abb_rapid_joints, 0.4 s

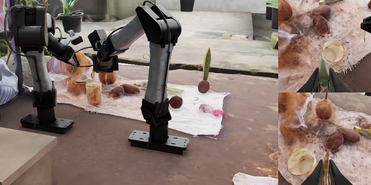R joints 61 84 50 -4 32 21, 270 88 171, 79 33 -52, 40 -92 2, 10. L joints 26 62 52 -58 39 53, 248 221 189, 53 -45 -72, -59 -80 6, 15. Camera -894 -436 524, 90 29 -34, 31 -95 1
T_ROB_R: MoveAbsJ [60.9,84.0,50.2,-4.5,32.1,21.4], vmax, fine, tool0;
T_ROB_R: g_MoveTo 9.9;
T_ROB_L: MoveAbsJ [25.7,62.3,52.2,-58.4,39.5,53.2], vmax, fine, tool0;
T_ROB_L: g_MoveTo 14.8;

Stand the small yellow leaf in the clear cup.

T_ROB_R: MoveAbsJ [66.9,96.6,58.7,14.9,41.9,15.1], vmax, fine, tool0;
T_ROB_R: g_MoveTo 2.3;
T_ROB_L: MoveAbsJ [38.1,66.6,50.6,-61.9,54.1,74.2], vmax, fine, tool0;
T_ROB_L: g_MoveTo 9.9;
